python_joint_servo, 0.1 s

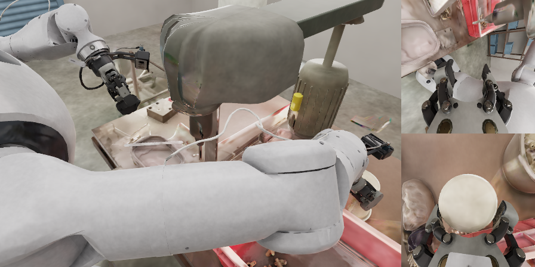R joints -163 49 133 -57 43 22 18, 646 -460 96, 60 -21 -77, -33 -95 0, 120. L joints 36 -33 -50 -128 -33 36 -59, 305 45 294, 3 -78 -63, -28 -61 74, 62. Camera 13 -484 687, 55 53 -64, 69 -72 0
right.servo_j([-2.846, 0.856, 2.327, -0.989, 0.755, 0.376, 0.311])
right.gripper.move(0.120)
left.servo_j([0.626, -0.583, -0.878, -2.229, -0.575, 0.635, -1.021])
left.gripper.move(0.062)

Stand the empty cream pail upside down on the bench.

right.servo_j([-2.842, 0.852, 2.329, -0.992, 0.753, 0.377, 0.305])
right.gripper.move(0.121)
